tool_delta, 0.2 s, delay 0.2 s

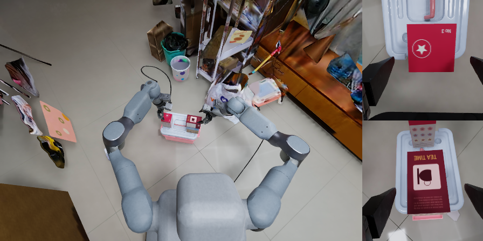R 103 1119 541, -63 77 13, 19 -1 98, 81. L -127 1162 584, 17 99 -4, -20 -1 -98, 86. Camera 1492, -1 91 42, 100 1 0

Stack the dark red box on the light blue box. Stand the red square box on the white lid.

R503498485500500500501 L500501483500500500501
